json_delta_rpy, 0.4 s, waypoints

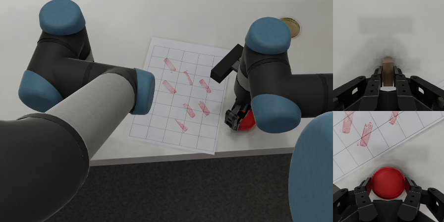R 551 -129 19, 0 1 -100, 71 -71 0, 58. L 603 230 32, 0 0 -100, 57 -82 0, 17. Camera 67 77 919, 49 -3 -87, -6 -100 0

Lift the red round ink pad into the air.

{"right": {"position": {"x": 10.3, "y": 21.3, "z": 63.7}, "rotation": {"roll": 1.0, "pitch": 1.4, "yaw": 0.0}, "grip": 0.57}, "left": {"position": {"x": -2.4, "y": -1.6, "z": 33.4}, "rotation": {"roll": -0.1, "pitch": -1.8, "yaw": -1.9}, "grip": 0.60}}
